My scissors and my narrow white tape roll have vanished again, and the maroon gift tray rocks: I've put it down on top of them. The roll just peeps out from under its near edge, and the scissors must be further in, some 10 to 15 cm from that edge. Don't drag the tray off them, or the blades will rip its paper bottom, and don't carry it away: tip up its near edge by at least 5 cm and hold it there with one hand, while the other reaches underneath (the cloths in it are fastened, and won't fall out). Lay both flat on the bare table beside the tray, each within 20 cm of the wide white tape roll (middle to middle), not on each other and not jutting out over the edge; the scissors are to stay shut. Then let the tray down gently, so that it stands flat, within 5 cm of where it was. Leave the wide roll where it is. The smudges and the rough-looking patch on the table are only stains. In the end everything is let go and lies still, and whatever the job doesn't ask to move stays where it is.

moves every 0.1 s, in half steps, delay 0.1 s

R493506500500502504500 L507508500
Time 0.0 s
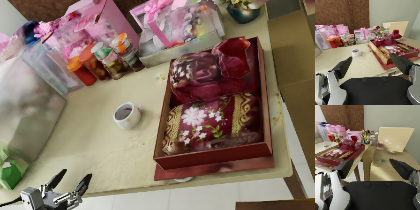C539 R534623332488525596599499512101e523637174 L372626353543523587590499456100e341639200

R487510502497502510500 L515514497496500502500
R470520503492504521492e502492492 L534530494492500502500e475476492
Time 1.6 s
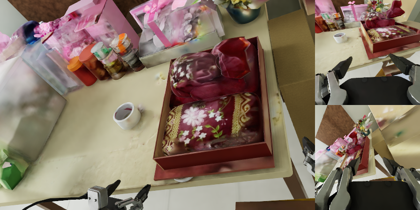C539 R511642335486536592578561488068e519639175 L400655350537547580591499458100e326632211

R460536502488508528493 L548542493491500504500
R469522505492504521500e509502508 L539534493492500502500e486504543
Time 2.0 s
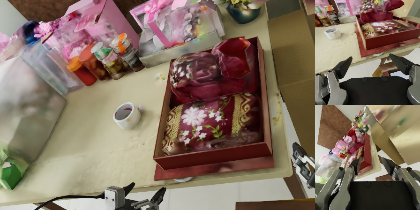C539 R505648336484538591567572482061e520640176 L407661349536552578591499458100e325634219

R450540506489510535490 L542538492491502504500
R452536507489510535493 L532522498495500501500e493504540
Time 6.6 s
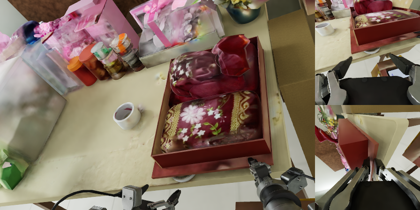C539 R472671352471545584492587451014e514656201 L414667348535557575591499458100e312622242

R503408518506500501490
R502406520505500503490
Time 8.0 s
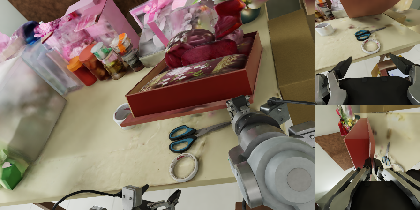C539 R475629365470544585487586451009e519657238 L414667348535557575591499458100e312622242

R502484504
R501488503
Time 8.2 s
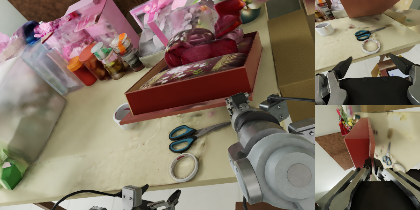C539 R475628365469543585487586451009e521657239 L414667348535557575591499458100e312622242

R502490501
R502492501
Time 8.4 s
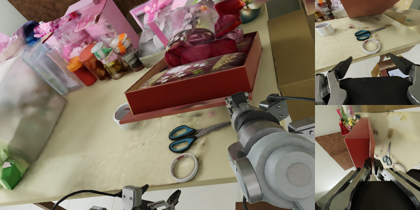C539 R475628365469543585487586451009e521656239 L414667348535557575591499458100e312622242

R502492501
R502492501
R502492501
R502492501
R502492501
R500494500
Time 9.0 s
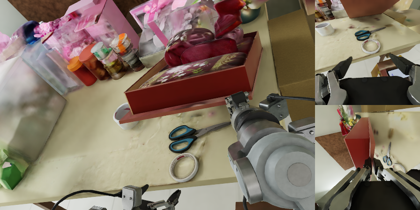C539 R475627365469543585487586452009e521656239 L414667348535557575591499458100e312622242

R500494500
R500494500
R500494500
R500494500
R500494500
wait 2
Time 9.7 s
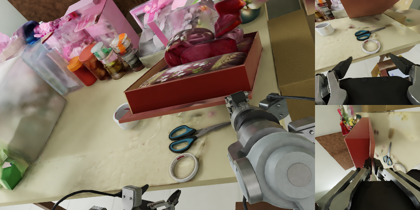C539 R475627365469543585487587452009e521656239 L414667348535557575591499458100e312622242

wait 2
L506510513
L514518527
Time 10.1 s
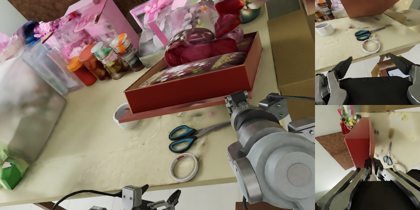C539 R475627365469543585487587452009e521656239 L414667348535556575591499458100e312623243

L522530541
L530536552e533538543
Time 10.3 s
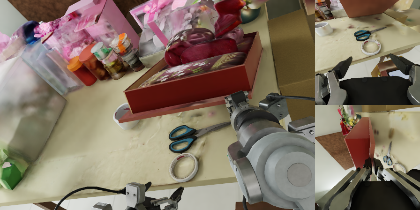C539 R475627365469543585487587452009e521656239 L416670352535556575591499458100e315627244

L522530541e520520542
L521524540
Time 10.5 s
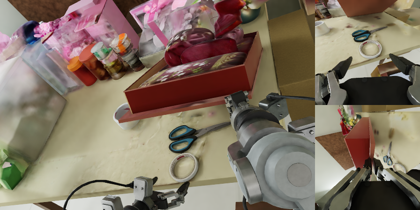C539 R475627365469543585487587452009e521656239 L419673356535557575591499458100e318630248

L525526547
L524524546
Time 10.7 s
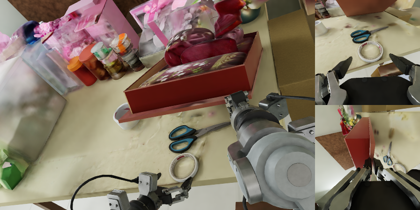C539 R475627365469543585487587452009e521656239 L421675360535556575591499458100e320633252

L515516541e516508540
L511510529e505496535
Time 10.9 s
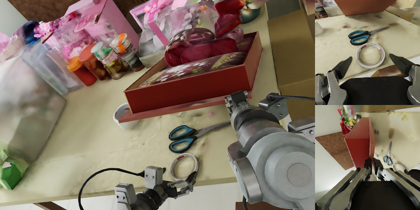C539 R475627365469543585487587452009e521656239 L423677365535557575591499458100e323635255

L507506523
L503504511500500500460
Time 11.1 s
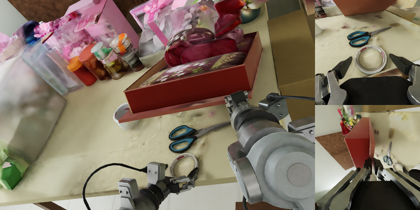C539 R475627365469543585487587452009e521656239 L424678368535556575591499458100e324635258

L502502504500500500460
L502502501500500500470
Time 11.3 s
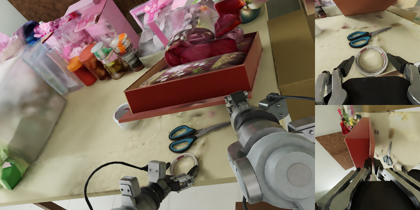C539 R475627365469543585487587452009e521656239 L424678369535556575591499458089e324635259

L502500501500500500473
L500500500500500500473
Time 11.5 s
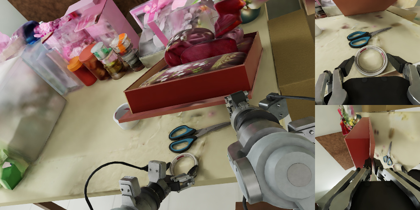C539 R475627365469543585487587452009e521656239 L425678369535556575591499458088e324635259

L500500500500500500473
L501494498
L499486497
L500472496e484478516
